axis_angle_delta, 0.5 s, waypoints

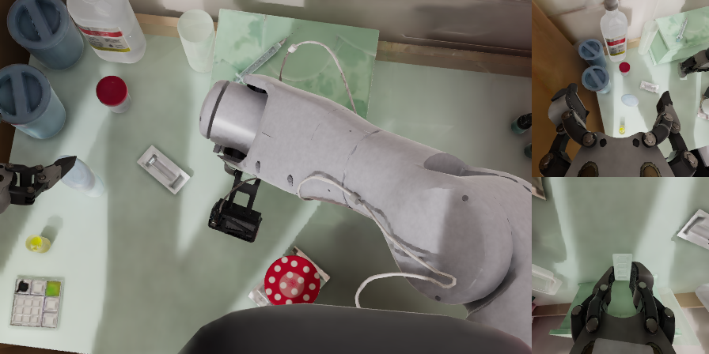R 397 76 53, -1 0 -100, 22 97 0, 27. L 359 354 234, 79 -20 -58, -26 -96 -3, 121. Camera 189 31 1040, 19 2 -98, 12 -99 0

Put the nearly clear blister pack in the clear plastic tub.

right position: -0.4 -7.4 3.8; rotation: 0.00 -0.02 1.00 16.5; gripper: 2.0
